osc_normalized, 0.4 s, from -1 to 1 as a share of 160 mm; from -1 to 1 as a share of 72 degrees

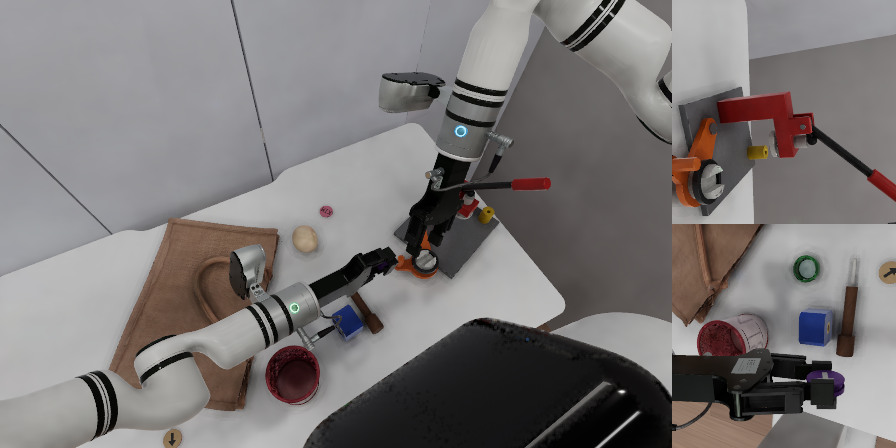R 272 -166 296, -32 34 -89, 14 -91 -39, 44. L 294 -111 233, 12 -95 -27, 0 -28 96, 31. Camera 103 65 776, 45 -23 -86, -46 -89 0

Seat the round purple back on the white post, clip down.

[0.008, -0.006, 0.002, -0.001, -0.003, -0.002, -0.49, -0.028, -0.019, -0.037, 0.088, -0.365, -0.127, 0.29]
